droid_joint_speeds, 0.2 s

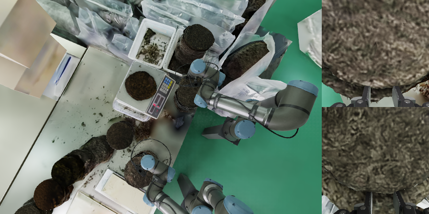R joints -87 -90 -117 -63 82 238, 460 -439 205, 2 -11 -99, 83 56 -4, 33. L joints -88 -93 -126 -53 94 -74, 420 192 121, -3 9 -100, 97 -25 -5, 33. Camera 436 23 1415, 8 -15 -99, -86 -50 0

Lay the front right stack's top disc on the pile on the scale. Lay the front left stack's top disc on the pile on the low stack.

[0.08, 0.07, -0.09, 0.00, 0.00, 0.08, 0.63, -0.01, -0.01, 0.00, 0.00, 0.00, -0.01, 0.63]
